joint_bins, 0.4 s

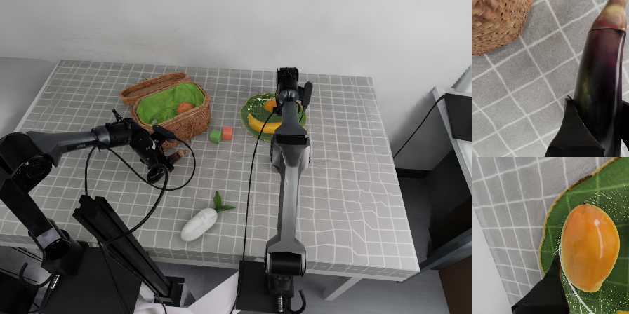R joints 1 143 -136 -3 63 101, 594 -295 74, 42 -4 -91, -90 14 -42, 74. L joints -38 100 -62 1 44 -9, 286 88 57, 16 -11 -98, -48 -87 1, 38. Camera -231 -202 897, 57 5 -82, 9 -100 0

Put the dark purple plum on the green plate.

127 49 242 129 118 89 222 150 131 57 127 181 144 0
